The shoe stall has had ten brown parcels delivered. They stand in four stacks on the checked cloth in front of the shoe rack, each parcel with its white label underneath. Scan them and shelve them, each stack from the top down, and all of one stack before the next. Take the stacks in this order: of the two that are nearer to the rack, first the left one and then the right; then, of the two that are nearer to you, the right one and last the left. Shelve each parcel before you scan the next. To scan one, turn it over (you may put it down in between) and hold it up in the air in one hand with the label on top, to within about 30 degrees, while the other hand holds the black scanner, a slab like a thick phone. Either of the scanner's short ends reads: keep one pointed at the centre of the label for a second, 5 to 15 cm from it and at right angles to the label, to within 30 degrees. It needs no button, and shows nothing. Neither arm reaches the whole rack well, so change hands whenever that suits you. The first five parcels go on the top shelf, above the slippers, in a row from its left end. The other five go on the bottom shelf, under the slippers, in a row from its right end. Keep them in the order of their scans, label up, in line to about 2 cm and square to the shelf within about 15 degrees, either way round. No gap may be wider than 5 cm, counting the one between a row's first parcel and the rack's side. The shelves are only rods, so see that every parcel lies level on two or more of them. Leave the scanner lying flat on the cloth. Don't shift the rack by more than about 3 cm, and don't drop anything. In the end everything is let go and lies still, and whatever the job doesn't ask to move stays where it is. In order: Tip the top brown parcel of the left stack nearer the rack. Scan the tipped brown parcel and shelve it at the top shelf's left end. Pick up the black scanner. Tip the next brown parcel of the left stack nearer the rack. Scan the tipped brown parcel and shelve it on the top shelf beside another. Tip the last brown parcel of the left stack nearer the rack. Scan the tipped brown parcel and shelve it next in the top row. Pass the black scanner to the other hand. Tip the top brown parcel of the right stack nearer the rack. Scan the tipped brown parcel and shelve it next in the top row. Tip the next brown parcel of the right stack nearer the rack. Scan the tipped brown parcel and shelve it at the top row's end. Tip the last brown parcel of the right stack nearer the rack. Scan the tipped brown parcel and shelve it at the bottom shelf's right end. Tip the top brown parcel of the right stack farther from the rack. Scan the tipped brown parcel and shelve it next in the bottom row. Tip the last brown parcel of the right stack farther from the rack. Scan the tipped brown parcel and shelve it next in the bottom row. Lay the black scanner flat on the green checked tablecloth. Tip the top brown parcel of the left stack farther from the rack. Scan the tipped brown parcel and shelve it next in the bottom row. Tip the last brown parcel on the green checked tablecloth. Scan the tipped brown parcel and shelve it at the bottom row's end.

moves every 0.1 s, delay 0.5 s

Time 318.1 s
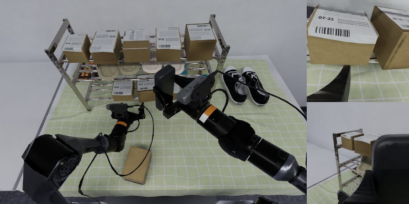C555 R503587331431502572572500569062 L473663360524530592596478482099

L528500470484511497500
L524500474486510498500
L521501469485510500500
L518501464483510501500
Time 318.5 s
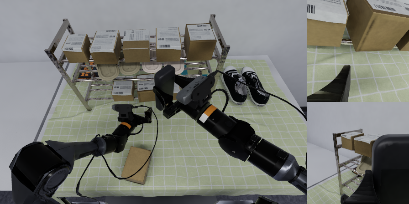C555 R503587331431502572572500569062 L482663354536540584592468475099

L516500467485508501500
L510500464485507503500
L506499460484507506500
L504500464485506506500
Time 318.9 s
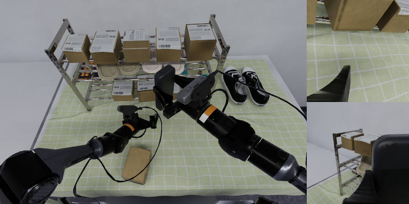C555 R503587331431502572572500569062 L488662345545550573588462472099

L497499463484503507500
L490498461485502510500
L487498463486501510500
L484499463487501512500
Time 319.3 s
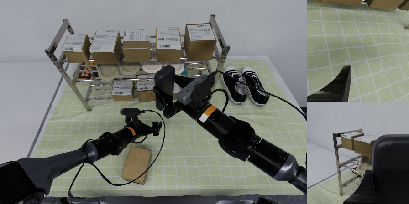C555 R503587331431502572572500569062 L491661333550563560587459472099

L483500461488501514500
L484499464489501513500
L485501462490502515500
L487502462492503516500
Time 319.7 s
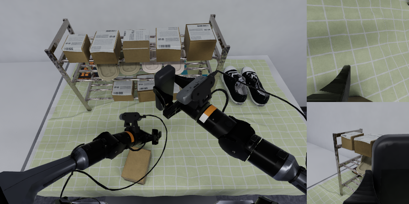C555 R503587331431502572572500569062 L488660321545575548589462476099

L488502464493503516500
L487501470495502515500
L487499476497502513500
L488498480498502511500
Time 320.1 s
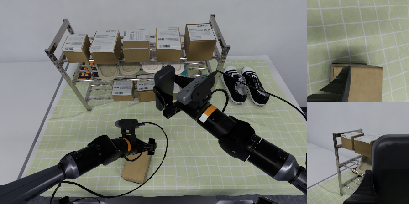C555 R503587331431502572572500569062 L483660309535586538593471479099

L490498484499501510500
L492498487499501509500
L493498490499501507500
L493497492500501506500
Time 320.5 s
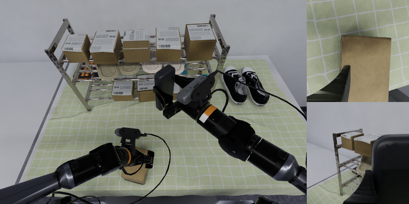C555 R503587331431502572572500569062 L480660299522592532596485477099

L493496492500501506500
L492496492500500507500
L492496493500500507500
L494497495500500505500
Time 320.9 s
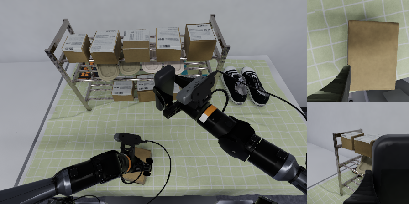C555 R503587331431502572572500569062 L477660294515594531597492476099

L496498498500500503500
L498498499
L498498499
L498498499
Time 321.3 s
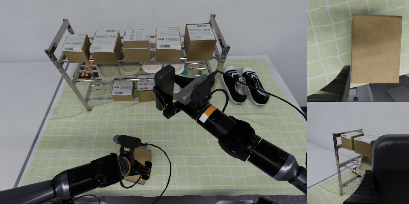C555 R503587331431502572572500569062 L476659292511594531597497475099

L498498499
L498499499
hold
hold
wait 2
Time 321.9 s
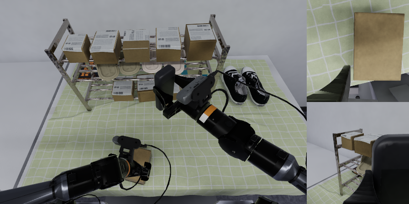C555 R503587331431502572572500569062 L475659292510594531597498475099

hold
L500502501498500501500
L500505501495500502500
L500511503489500504500
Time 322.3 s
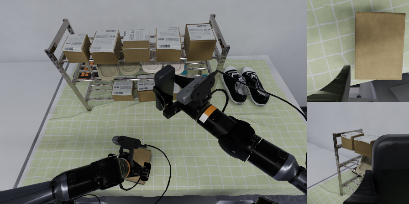C555 R503587331431502572572500569062 L475658292509595531597499475099

L500518503483500505500
L500522502479500506500
L501523501477500505500
L501523501477500505500
L501524501478500504500
L501527500482500503500
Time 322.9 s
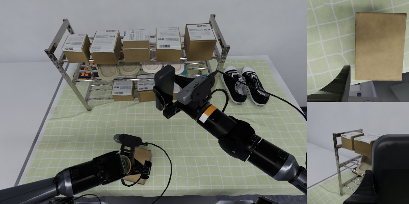C555 R503587331431502572572500569062 L475660293506597524597500476099

L500527499487501502500
L500521499492500501500
L501519499496500500500
L501518499
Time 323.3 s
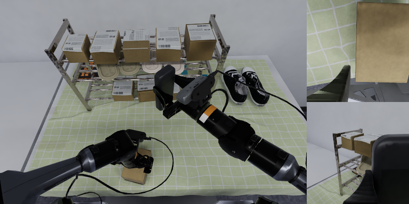C555 R503587331431502572572500569062 L475667295500600501597501476099

L501519499
L500517499
L500516499
L500513499
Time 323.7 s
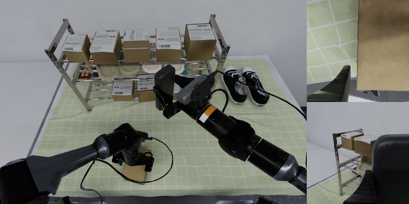C555 R503587331431502572572500569062 L475673295496599490597501476099

L500513499
L500513498
L499513498
L499511498
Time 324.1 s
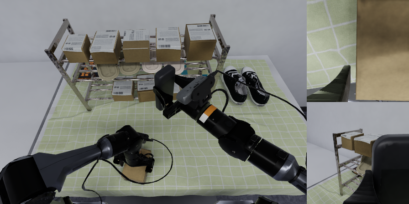C555 R503587331431502572572500569062 L475677295496599490597501476099

L499508498
L500507498
L499506498
L499506498
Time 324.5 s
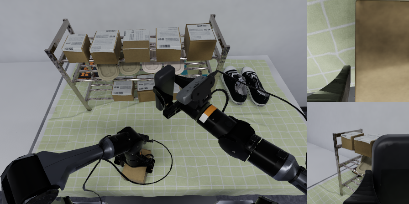C555 R503587331431502572572500569062 L475680295496599490597501475099

L499506498
L500505499
L500503500
hold
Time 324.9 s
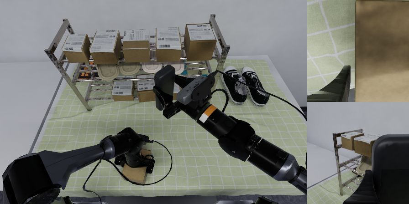C555 R503587331431502572572500569062 L475680295496599490597501475099

hold
hold
L499500500500500500495
L500500500500500500495
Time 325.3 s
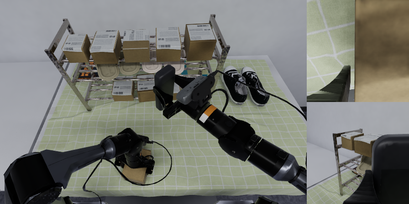C555 R503587331431502572572500569062 L475682294497599489597500476099

L500500500500500500495
L500499500500500500495
L500499500500500500495
L500500500500500500495
L500500500500500500495
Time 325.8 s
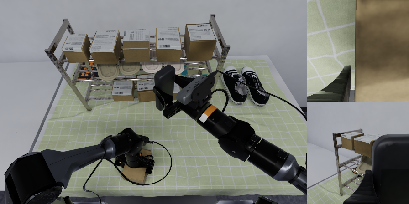C555 R503587331431502572572500569062 L475682294497599488597500476095

L500499500500500500495
L500500500500500500495
L500500500500500500495
L500500500500500500495
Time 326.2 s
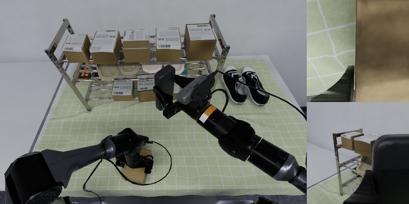C555 R503587331431502572572500569062 L475682294497599488597500476088

L500500500500500500495
L500500500500500500495
L500500500500500500495
L500500500500500500495
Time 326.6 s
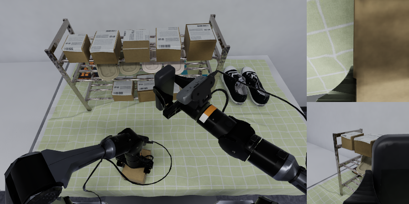C555 R503587331431502572572500569062 L475682294497599488597500476082

L500500500500500500508
L500494500501500499500
L500489500503500499500
L500478502508500497500
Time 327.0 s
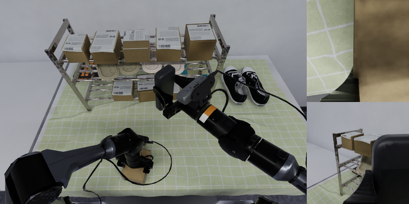C555 R503587331431502572572500569062 L475682294497599488597500476078

L501468505513500496500
L501468512517500492500
L501472518518499489500
L500479527519499486500
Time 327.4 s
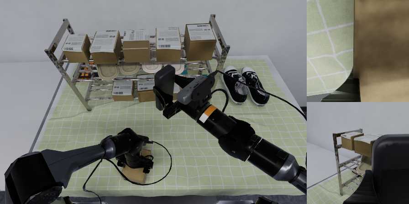C555 R503588331431502572572500569062 L475681294497599489597500476078

L502482535520498484500
L500481540521499484500
L499480541522499485500
L496476540523499486500
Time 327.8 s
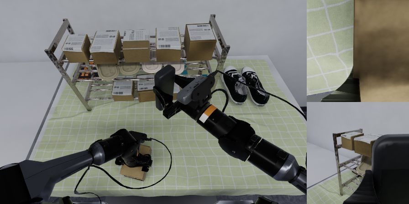C555 R503588331431502572572500569062 L475673296504600503597496476078

L495474540524499486500
L492470539525499488500
L490468538526499489500
L490470537526499490500
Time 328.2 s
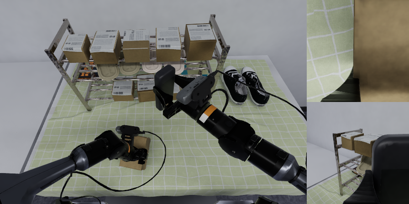C555 R503588331431502572572500569062 L474669307520595522596485477078

L492473537526500492500
L498486539526501494500
L503496540525502495500
L506507538525504497500
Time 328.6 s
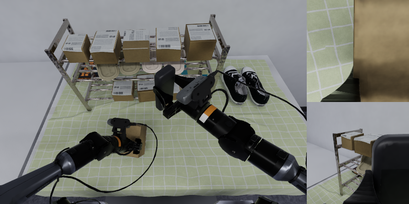C555 R503588331431502572572500569062 L471664318531585543595478475078

L506514536524505499500
L503514531524504500500
L500512528524503500500
L497508521525502500500
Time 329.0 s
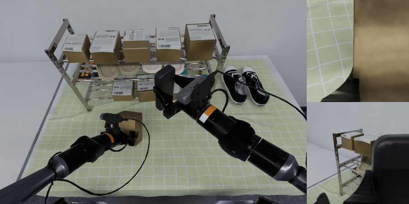C555 R503588331431502572572500569062 L468662329536570562593479470078

L494505517525502500500
L493504512522501500500
L494504509518501500500
L497505506512501500500
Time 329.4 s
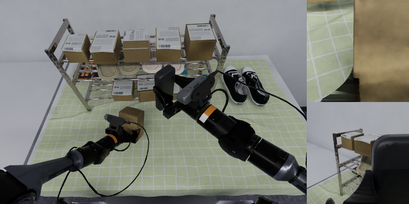C555 R503588331431502572572500569062 L469672337539557572591488461078

L500505503507500499500
L499507500503500499500
L500506499
L499508496499500501500
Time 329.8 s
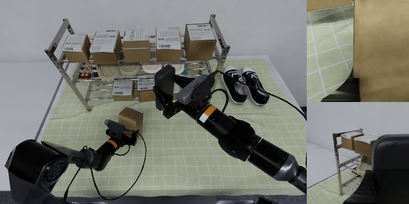C555 R503588331431502572572500569062 L466679340539543582591497458078

L498510494497500501500
L497512493496500502500
L496513491495500502500
L495514490494500502500
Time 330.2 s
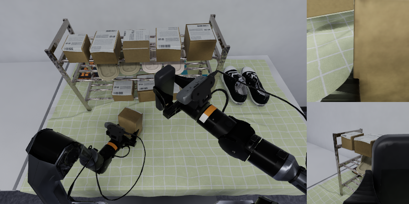C555 R503588331431502572572500569062 L466679342540536584590500457078

L495514489493500503500
L496513490494500502500
L496513491494500502500
L497512492495500502500
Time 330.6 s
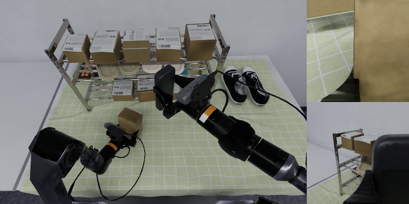C555 R503588331431502572572500569062 L466680342540536585590500457078

L497511493495500502500
L497511493495500502500
L497511493495500502500
L497511493495500502500
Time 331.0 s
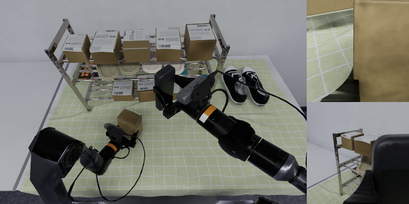C555 R503588331431502572572500569062 L466680341540537584590500457078

L498509494496500501500
L499507496497500501500
L499505497
L499505498
L499504498
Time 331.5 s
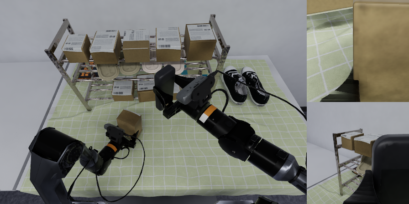C555 R503588331431502572572500569062 L465681340540537584590501457079

L500504498498500500514
L500503499498500500514
L501498502501500499507
L504486509506500497500
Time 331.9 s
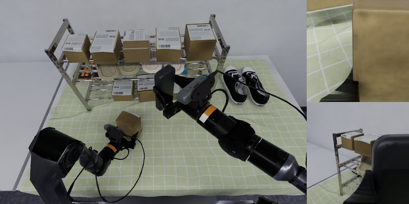C555 R503588331431502572572500569062 L465681339539538583590501457079

L505483511508500497500
L504484510507500497500
L503486508504500499500
L502489505500500500500
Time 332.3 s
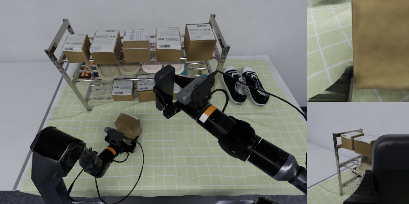C555 R503588331431502572572500569062 L463688335537549579590500457092

L502488504495500503500
L501488502490500505500
L501486502487500506500
L500486501485500507500
